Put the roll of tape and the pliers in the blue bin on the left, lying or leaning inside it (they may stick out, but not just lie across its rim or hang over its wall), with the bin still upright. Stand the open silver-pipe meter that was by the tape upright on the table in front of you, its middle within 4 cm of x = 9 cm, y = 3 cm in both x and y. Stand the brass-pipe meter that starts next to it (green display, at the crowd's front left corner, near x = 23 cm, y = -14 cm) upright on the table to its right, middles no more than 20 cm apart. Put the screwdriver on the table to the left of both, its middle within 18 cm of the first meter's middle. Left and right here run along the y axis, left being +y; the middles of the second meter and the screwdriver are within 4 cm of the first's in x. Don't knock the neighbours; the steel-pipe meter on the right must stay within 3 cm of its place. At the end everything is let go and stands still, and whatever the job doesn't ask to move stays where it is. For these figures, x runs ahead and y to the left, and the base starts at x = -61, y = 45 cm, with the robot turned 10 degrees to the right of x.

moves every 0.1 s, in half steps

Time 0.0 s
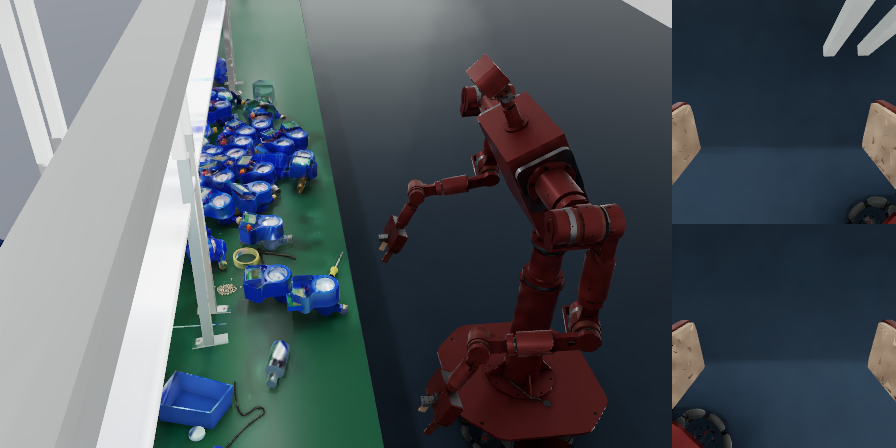C534 R546878754459591495490500599074e644793769 L564875550456590494491502600074e666793555 E500546

R499498506e502500504 B500500502
R494490519502498502500e503498514 L496496500
R491480543504496504500e507494533 L496496500
R491470565505494507500e509488549
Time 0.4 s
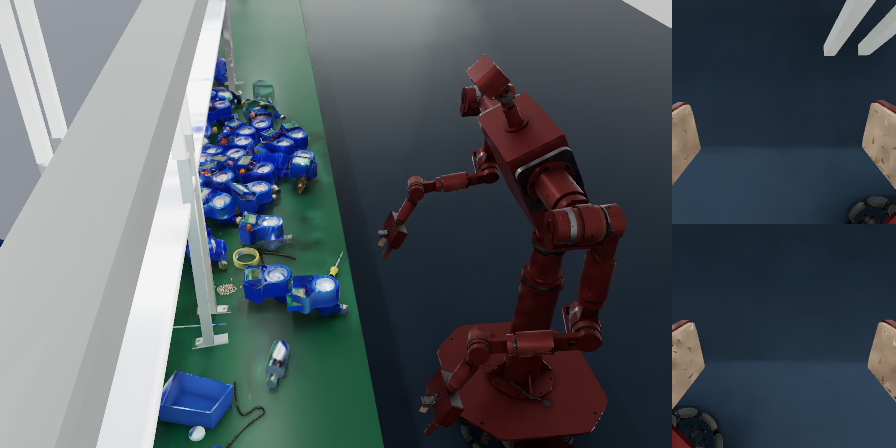C534 R545875761458591496488499599074e645792774 L564875550456590494491502600074e666793555 E500546

R489458581505492509500e511482564
R486444593507488509500e512474576
R483428601509484511500e511466588
R481412601511480513500e512454594
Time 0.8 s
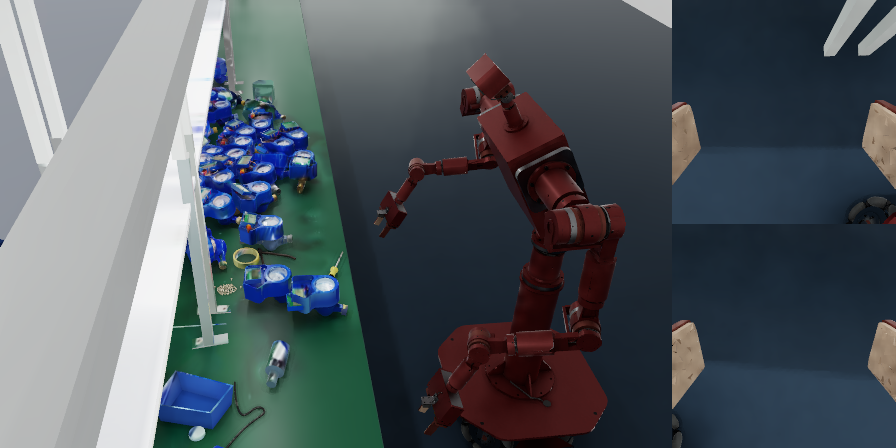C534 R542861782452588496477492597074e648785791 L564875550456590494491502600074e666793555 E500546

R480398594513476513500e511444600
R479384584513472513500e507432603
R479372568513466513500e503420603
R481366546515462514500e499408600
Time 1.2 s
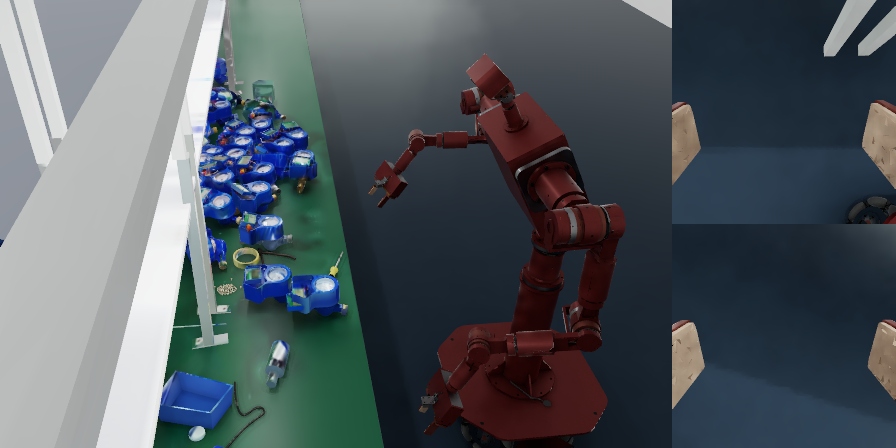C534 R538835798445583492456480588074e649769813 L564875550456590494491502600074e666793555 E500546

R486362523515458512500e494398594
R492362499515452510500e487390585
R497366475515448510500e482384577
R507376454513446505500e473380566
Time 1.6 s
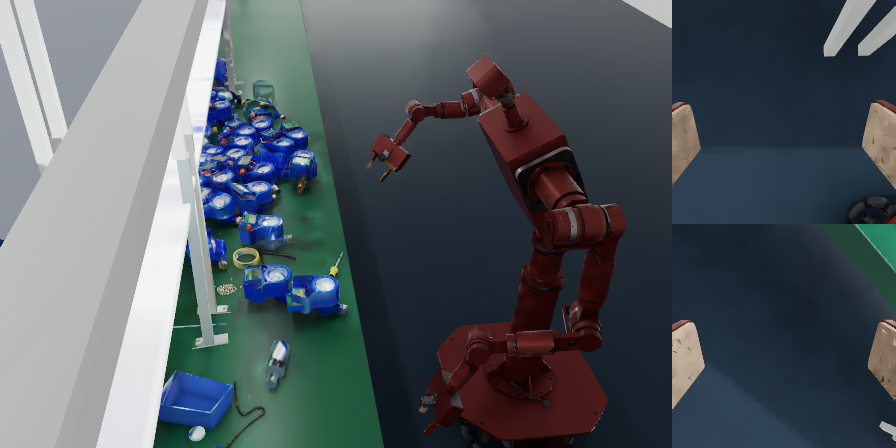C534 R537806796445581479429467562075e646745831 L564875550456590494491502600074e666793555 E500546

R518388440514446501500e466380555
R530402427512446499500e463382542
R539416420510446497500e459386530
R547430419509446495500e458392520
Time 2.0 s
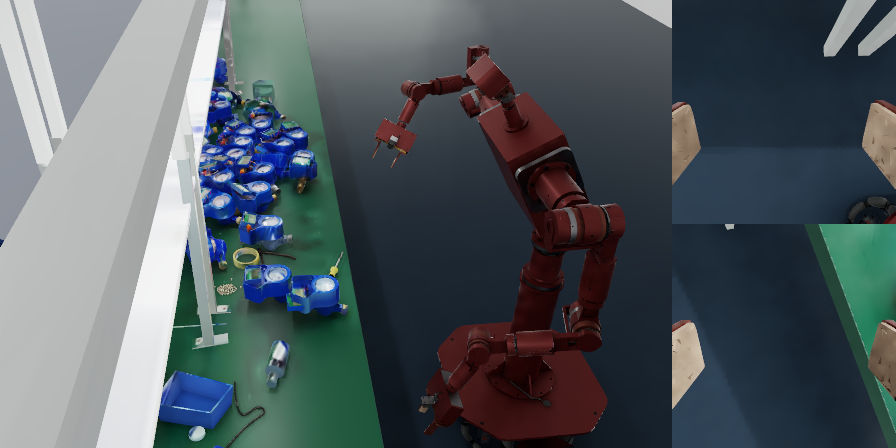C534 R544785779458584465410465525075e637720840 L564875550456590494491502600074e666793555 E500546

R553442419507450495500e457400509
R558454426505456492500e460418502
R557464436505460490500e460426498
R550472447505466492500e462438494
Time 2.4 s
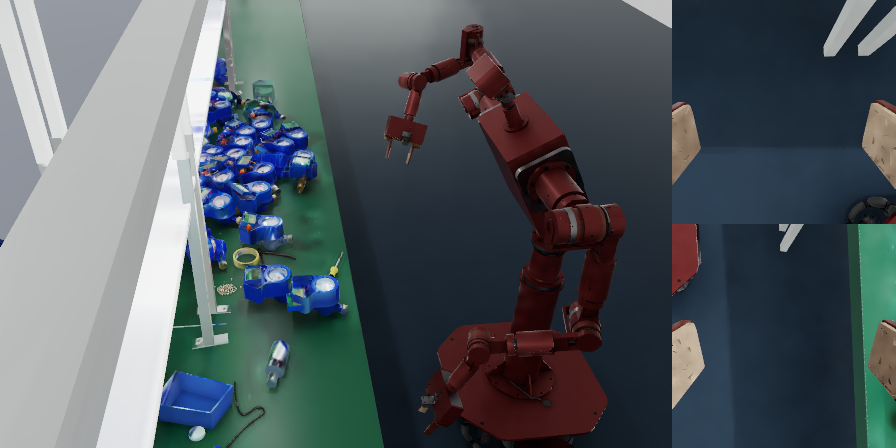C534 R556776764476587457405470492075e628702841 L564875550456590494491502600074e666793555 E500546

R545480458503474492500e471450493
R533486471503482494500e479466494
R518492484500490498500e488482497
R505498492e496494500
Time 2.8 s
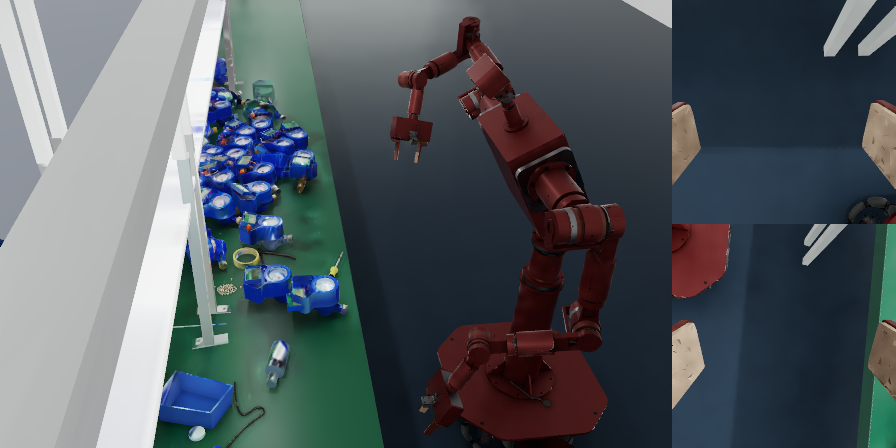C534 R563773759485588456405474481075e624695840 L564875550456590494491502600074e666793555 E500546

hold
hold
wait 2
L497462508500502496500
L493424513501504494500
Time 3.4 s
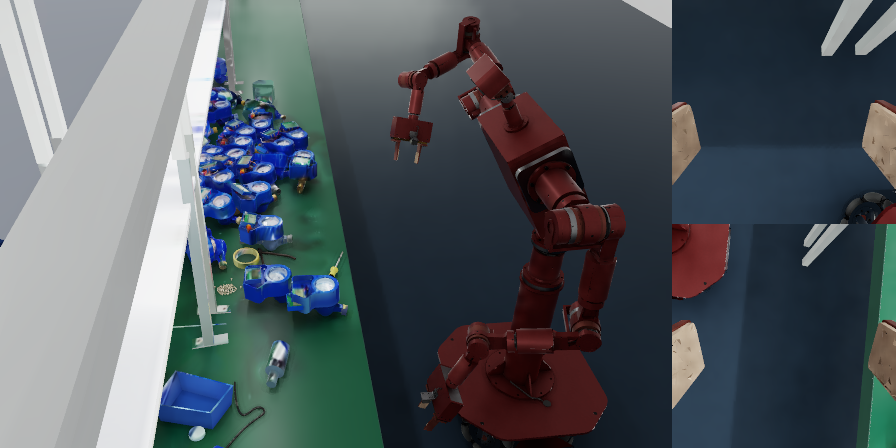C534 R563773758485588456406474480075e624695839 L564869552458590495492502600074e665793555 E500546

L488398517501506492500
L488384519501506490500
L486380519501506492500
L488380519501506492500
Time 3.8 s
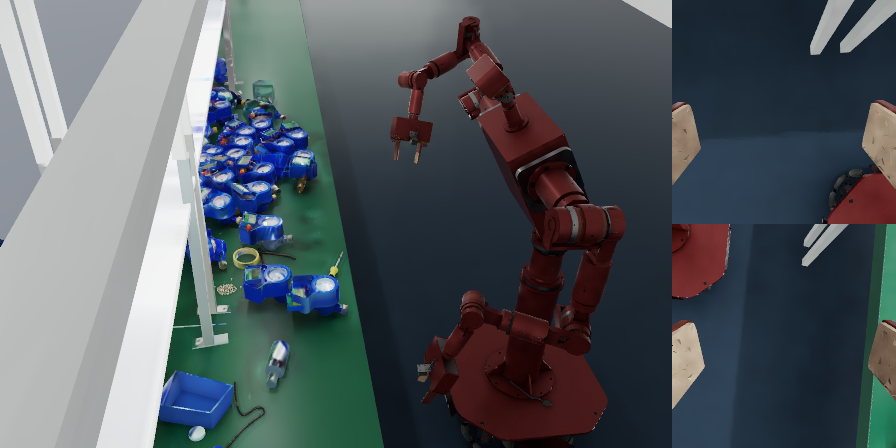C534 R563773758485588456406474480075e624695839 L561844555464593498496501600074e656794553 E500546

L486380521501506492500
L486380521501506490500
L484378520501506490500
L482376520501506492500
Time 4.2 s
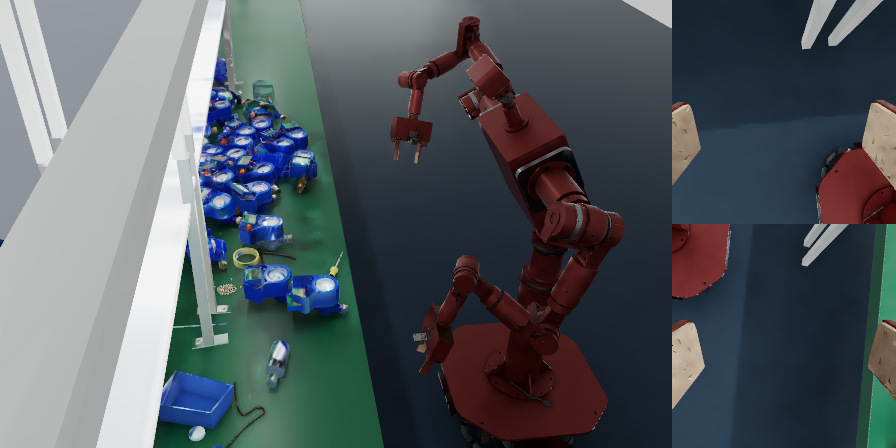C534 R563773758485588456406474480075e624695839 L559818559471596499501501600074e635793553 E500546

L484390516503506494500
L486406515503506494500
L493450509
L496488504
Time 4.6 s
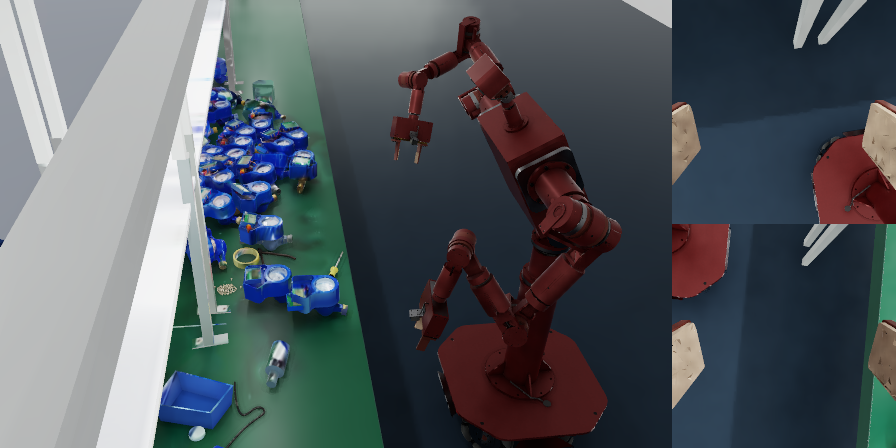C534 R563773758485588456406474481075e624695840 L556802562474597501505500600074e617789555 E500546

hold
hold
L494494503e494498499
L478482518501504506500e483492494
L460464536503508512500e469484487
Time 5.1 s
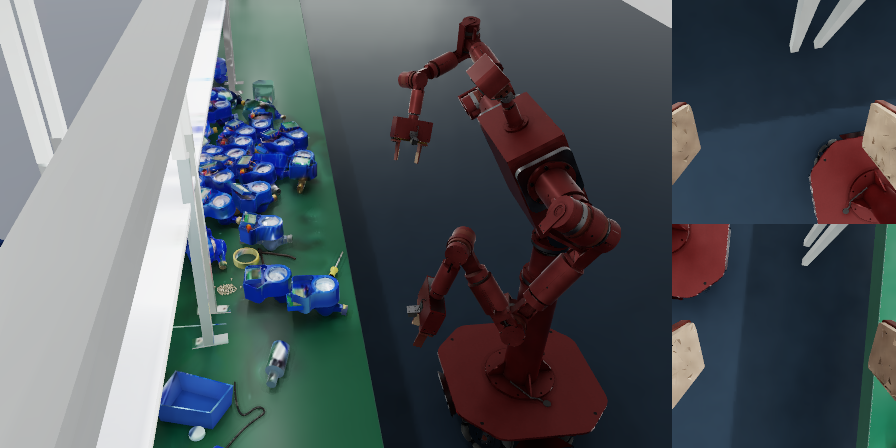C534 R563773758485588456406474481075e624695840 L553800566472596503507499600074e614787555 E500546

L446448555504512517500e452474481
L440434570506518519500e440462478
L443426582508520517500e431452473
L452424591506520515500e425440470
